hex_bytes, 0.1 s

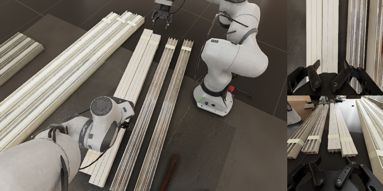R 114 825 984, -26 71 -66, -92 2 38, 88. L -119 824 259, 4 99 13, 95 0 -30, 88. Camera 886, 0 88 47, 100 0 0

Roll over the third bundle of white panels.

7F582A8037FA8268000087FE7E9800800800800015
